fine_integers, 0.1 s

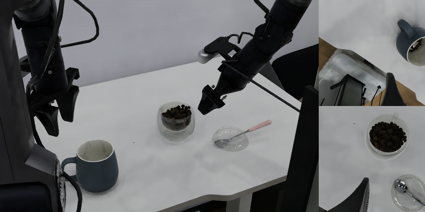R 293 -169 148, 48 22 -85, 46 -88 3, 100. L 265 196 203, -1 -6 -100, 65 -76 4, 41. Camera -435 326 669, 76 -37 -53, -43 -90 0
29310,-16892,14805,-28337,-7119,-8295,9980,26480,19647,20347,28974,10750,-515,4121

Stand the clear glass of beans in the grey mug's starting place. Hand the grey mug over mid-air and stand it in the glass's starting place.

31474,-15495,13210,-27514,-7124,-9643,9980,28977,18100,18237,28111,13034,-525,3978
